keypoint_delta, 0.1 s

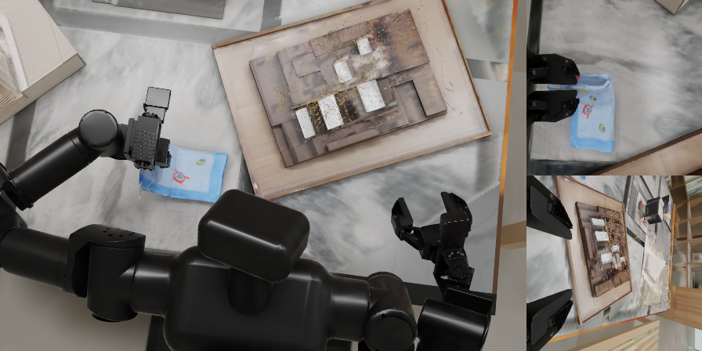R 338 1447 201, -12 57 81, 99 2 14, 82. L -259 1563 292, -12 99 2, 98 12 -14, 9. Camera 1703, 0 99 16, 100 0 0

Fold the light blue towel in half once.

L520497498480498502498498500
